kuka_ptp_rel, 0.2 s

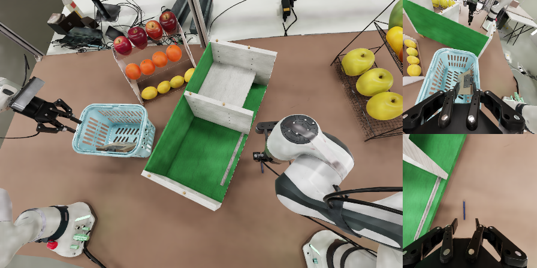R joints -105 16 135 -161 -22 148 45, 303 -320 107, 0 -1 -100, 10 -99 1, 51. L joints -60 -40 57 -145 -5 114 77, 359 409 290, -21 -59 -78, -97 1 25, 40. Camera 156 -193 845, 31 19 -93, 9 -98 -17

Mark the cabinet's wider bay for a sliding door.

R: GRIP(50.0)
L: PTP_REL {A1 -0.05, A2 -0.04, A3 0.06, A4 -0.11, A5 0.00, A6 0.14, A7 0.02}
L: GRIP(39.7)
